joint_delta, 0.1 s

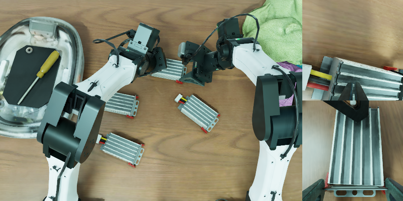R joints 7 128 88 -35 -42 -69, 441 -86 33, 11 69 -72, 99 -16 0, 64. L joints -27 123 86 -21 9 -39, 460 0 46, 41 -35 -84, 11 -90 43, 3. Camera 30 27 906, 33 -1 -94, 0 -100 1

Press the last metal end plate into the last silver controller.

R501506501509488501487 L499509501492504500501
